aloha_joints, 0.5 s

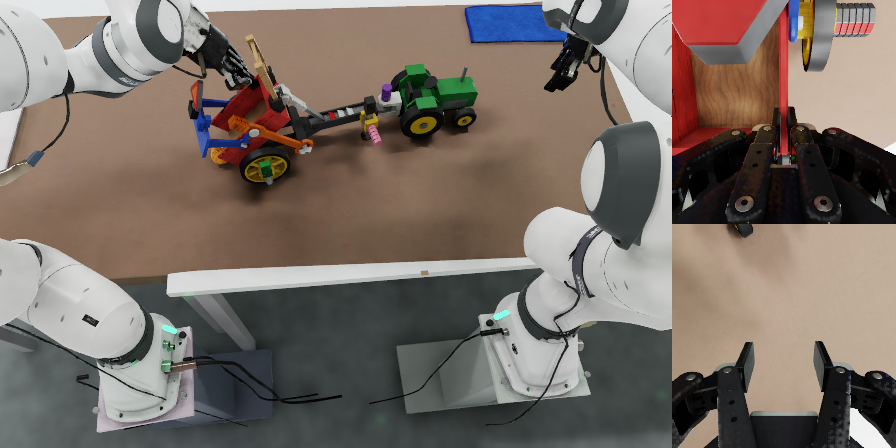R joints -40 -27 26 -144 22 128 -90, 448 -486 183, 17 5 -98, 89 -44 13, 53. L joints -38 -12 9 -137 -35 140 -103, 471 153 180, 13 -49 -86, 97 24 1, 8. Camera -235 17 914, 44 -3 -90, -6 -100 0
[-0.669, -0.216, 0.152, -2.398, -0.610, 2.446, -1.790, 0.09, -0.694, -0.473, 0.461, -2.513, 0.383, 2.229, -1.563, 0.61]

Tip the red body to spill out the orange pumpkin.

[-0.656, -0.188, 0.113, -2.356, -0.507, 2.422, -1.904, 0.00, -0.694, -0.474, 0.461, -2.513, 0.383, 2.229, -1.563, 0.62]
